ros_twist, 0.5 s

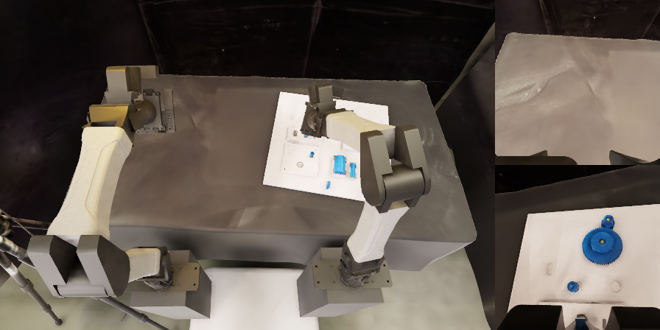R 433 -178 39, 66 -3 -75, -20 -97 -14, 9. L 333 248 212, 72 0 -69, 0 -100 0, 73. Camera -145 14 821, 51 0 -86, -1 -100 -1

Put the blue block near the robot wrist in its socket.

right_twist: {linear: {x: 0.003, y: -0.012, z: -0.004}, angular: {x: 0.00, y: 0.00, z: -0.02}}
right_gripper: {position: 0.000}
left_twist: {linear: {x: 0.000, y: 0.000, z: 0.000}, angular: {x: 0.00, y: 0.00, z: 0.00}}
left_gripper: {position: 0.073}
